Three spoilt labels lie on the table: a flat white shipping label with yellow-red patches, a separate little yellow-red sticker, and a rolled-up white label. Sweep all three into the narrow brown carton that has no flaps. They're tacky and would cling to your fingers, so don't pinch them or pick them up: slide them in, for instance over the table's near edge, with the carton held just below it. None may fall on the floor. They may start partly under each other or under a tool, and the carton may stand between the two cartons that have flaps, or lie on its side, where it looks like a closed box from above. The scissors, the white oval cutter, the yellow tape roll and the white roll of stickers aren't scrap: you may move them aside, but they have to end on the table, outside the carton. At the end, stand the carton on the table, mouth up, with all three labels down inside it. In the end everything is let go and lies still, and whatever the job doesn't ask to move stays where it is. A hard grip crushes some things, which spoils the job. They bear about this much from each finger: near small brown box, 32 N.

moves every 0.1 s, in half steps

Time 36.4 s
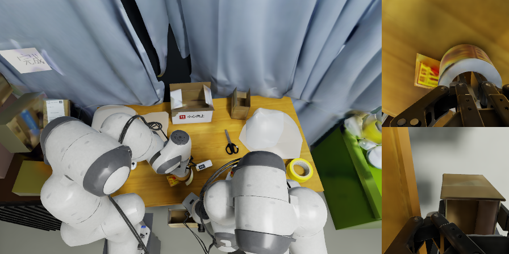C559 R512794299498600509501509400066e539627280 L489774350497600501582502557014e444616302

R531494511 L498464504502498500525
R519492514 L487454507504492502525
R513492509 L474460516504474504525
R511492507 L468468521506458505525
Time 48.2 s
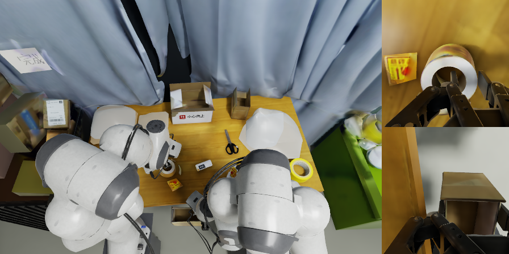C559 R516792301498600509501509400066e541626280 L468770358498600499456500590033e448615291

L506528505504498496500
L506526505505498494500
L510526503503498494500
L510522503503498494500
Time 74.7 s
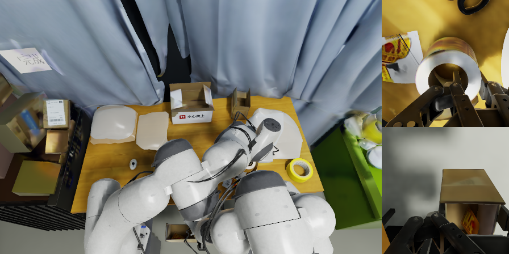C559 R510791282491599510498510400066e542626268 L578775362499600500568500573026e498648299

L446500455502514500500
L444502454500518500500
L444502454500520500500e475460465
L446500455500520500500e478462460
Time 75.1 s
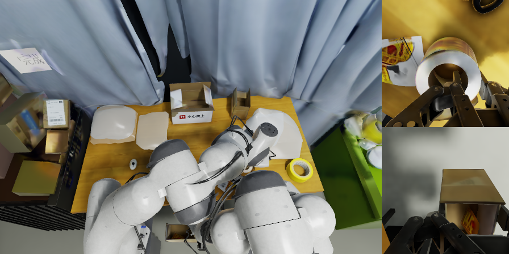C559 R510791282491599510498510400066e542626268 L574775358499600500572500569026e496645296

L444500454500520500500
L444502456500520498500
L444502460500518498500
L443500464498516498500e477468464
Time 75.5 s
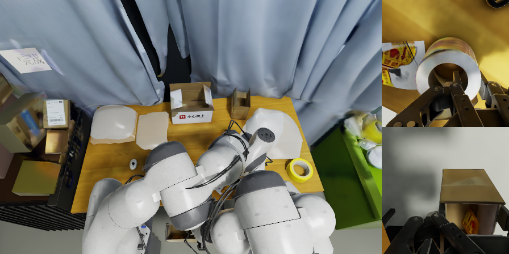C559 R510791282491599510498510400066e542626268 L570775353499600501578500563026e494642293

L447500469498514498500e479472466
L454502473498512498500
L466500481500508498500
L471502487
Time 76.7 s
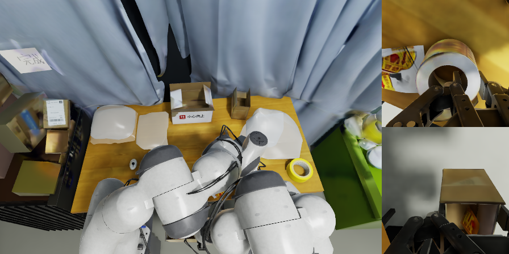C559 R510791282491599510498510400066e542626268 L563775348500600501582500557026e491638288

L500502500
hold
hold
R499500492 L504502502500500500474
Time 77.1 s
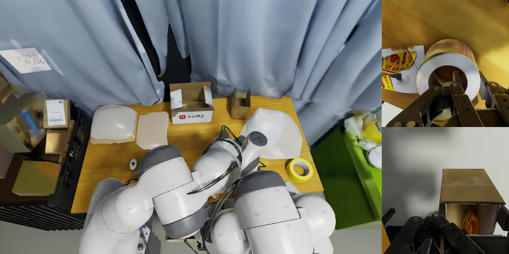C559 R510791282491599510498510400066e542626268 L563775348500600501582500557026e491637288

R498500484 L506502505500500500474
R495500465 L506502503500500500477
R493500451 L506502503500500500480e511512487
R490502441 L510496505500500500480e512510483
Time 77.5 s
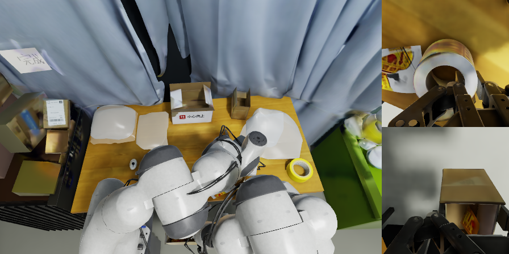C559 R510791278490599510498510401066e544626265 L563775348500600501582500557020e491638288

R486502434 L511490507500500502480
R487504445 L522484502500508502490
R488504457 L530480499500514500490
R492504475 L543480488500528500490
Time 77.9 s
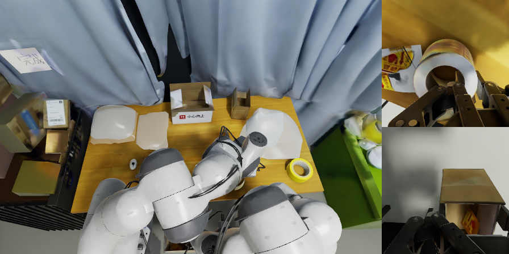C559 R509791270489599510499510401066e546626260 L563774347499600500584500554019e491638286

R493504487 L550482479500538500490
R494504495 L555484469502544500490e514514479
R496504496 L558488463502548500490e516516475
R496504496 L558492465502548500490
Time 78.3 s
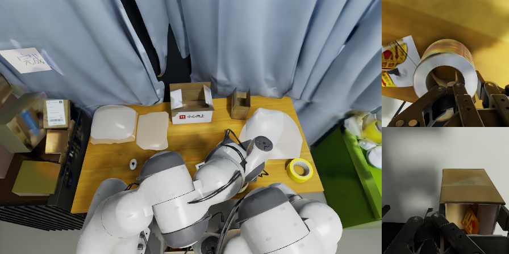C559 R509791270490599510498510401066e546626259 L567773341500600500594500535019e491638284

R496504496 L555494469502546500490
R496504496 L546502486502532500490
R496502498 L538508498502520500490
L531512507502512500490e525528490
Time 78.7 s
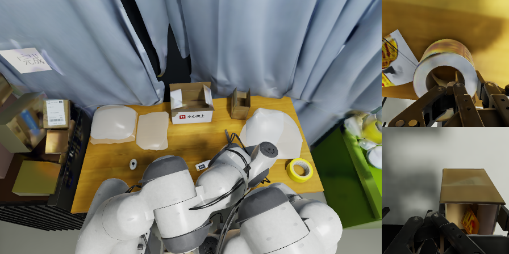C559 R508791269491599510498510400066e546626259 L570774336499600500598500520019e492639281

L529512511502506500490e525528490
L529506511502504500514
L529506513502502500507
L529506513502502500507
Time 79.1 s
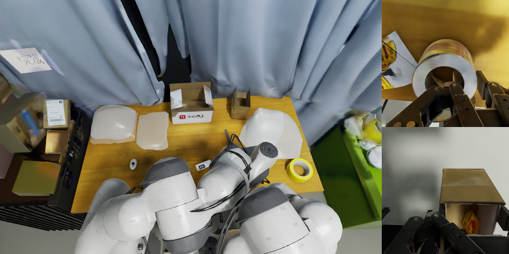C559 R508791269491599510498510400066e546626259 L570775336499600500598501518026e493640280

L527504513
L527502513
L525498510
L523498510
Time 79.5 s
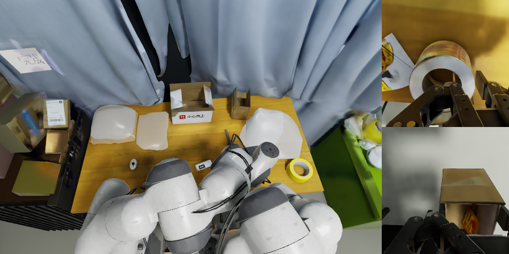C559 R508791269491599510498510400066e546626259 L571775337499600500598501518026e494641280

L519500508
L513500507
L508502505
L498502502
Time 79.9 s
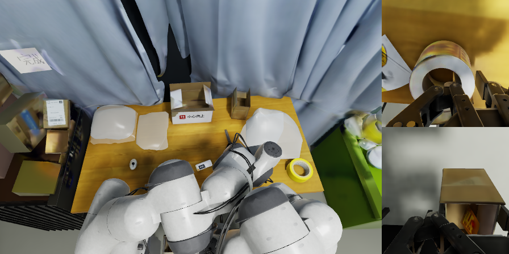C559 R508791269491599510498510400066e546626259 L574775338499600500599501517026e495642280

L490502501
L478500498500498500500
L466500497500496500500
L454498494
L447496491502496498500e473472483
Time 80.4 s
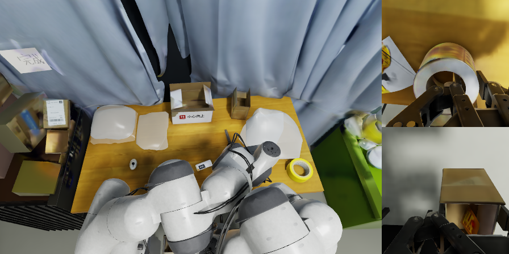C559 R508791269491599510498510400066e546626259 L572776338498600500598502518026e495642280

L441492486e468466483
L436490480
L428490475
L424492474
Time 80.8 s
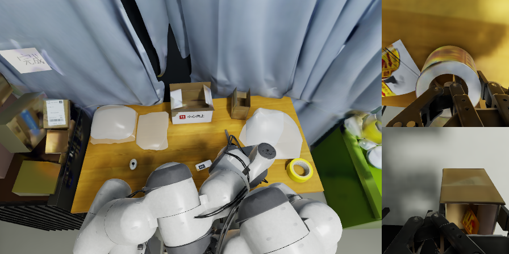C559 R508791269491599510498510400066e546626259 L568776338499600503598501519026e494640278

L422490472
L420492472
L421492470
L421494468496504500500
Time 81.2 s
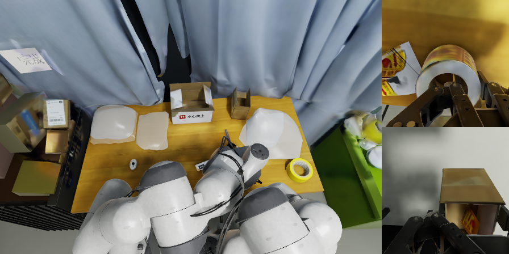C559 R508791269491599510498510400066e546626259 L562776338499600502598500519026e491638277

L431492469
L438494472
L448494475
L456496478
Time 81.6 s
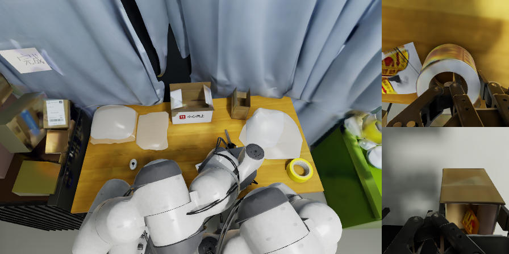C559 R508791269491599510498510400066e546626259 L558775336500600502598500519026e488635277

L460496478
L464498480
L464498480
L466498481
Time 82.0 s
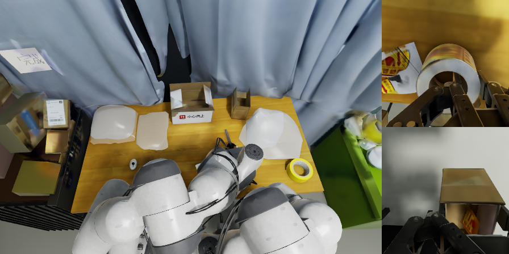C559 R508791269491599510498510400066e546626259 L557775336500600502598500518026e487634277

L466498481
L469500485
L475502491
L484504496
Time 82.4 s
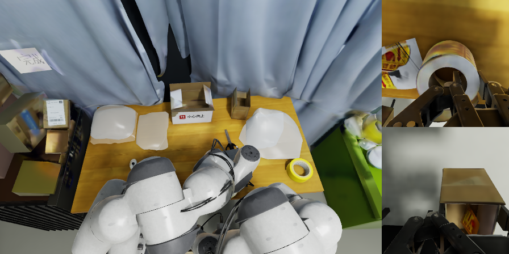C559 R508791269491599510498510400066e546626259 L554774334500600501598500517026e485632278

L494504501
L500506502
L502506502
L502506502
L502506502
L502506502
L502506502
L502506502
L502506502
L502506502
L498506502
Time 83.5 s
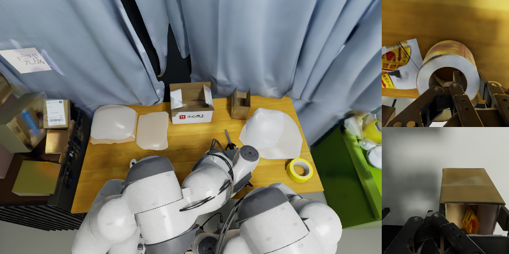C559 R508791269491599510498510400066e546626259 L553774333500600501599500517026e484631278

L492504501
L478502498
L466502495500500500500
L450502493500502500500
